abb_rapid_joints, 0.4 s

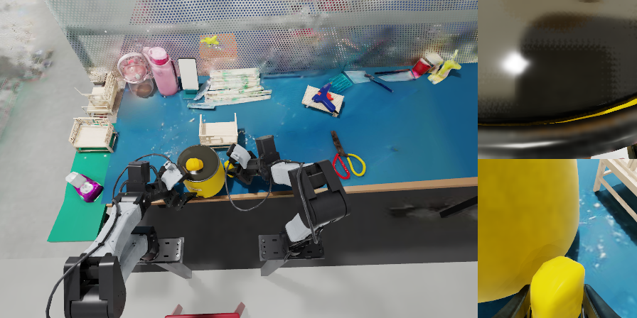R joints 17 89 29 8 -39 -36, 274 -37 48, 28 74 -61, 92 -38 -4, 35. L joints -1 51 15 -18 40 38, 205 120 70, 45 -65 -62, -81 -59 3, 95. Camera -161 -34 940, 47 -3 -88, -3 -100 2
T_ROB_R: MoveAbsJ [16.7,88.7,29.4,7.6,-39.0,-35.6], vmax, fine, tool0;
T_ROB_R: g_MoveTo 35.5;
T_ROB_L: MoveAbsJ [-1.1,50.5,14.9,-18.0,39.7,38.4], vmax, fine, tool0;
T_ROB_L: g_MoveTo 95.4;

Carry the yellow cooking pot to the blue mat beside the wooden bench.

T_ROB_R: MoveAbsJ [22.0,85.3,33.3,6.9,-41.9,-32.6], vmax, fine, tool0;
T_ROB_R: g_MoveTo 0.0;
T_ROB_L: MoveAbsJ [5.6,47.9,21.3,-26.6,50.0,48.0], vmax, fine, tool0;
T_ROB_L: g_MoveTo 92.0;
